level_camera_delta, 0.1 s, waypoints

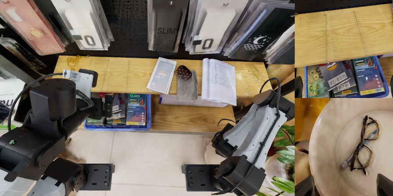R 446 840 66, 62 78 -4, -37 25 -89, 72. L -163 419 195, 14 65 75, 98 0 -18, 98. Camera 1000, 0 92 40, 100 0 0

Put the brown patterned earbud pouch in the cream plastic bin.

R479434532487454508501 L500500500501500500501
